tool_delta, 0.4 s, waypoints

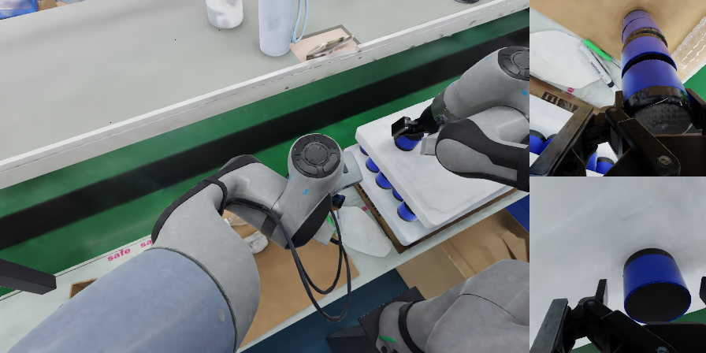R 400 616 478, 1 95 31, -100 -1 6, 88. L 123 651 318, 15 95 27, -88 0 48, 59. Camera 852, 0 87 50, 100 0 0

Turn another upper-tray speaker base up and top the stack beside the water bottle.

R494502508501500500501 L504500502500500500460
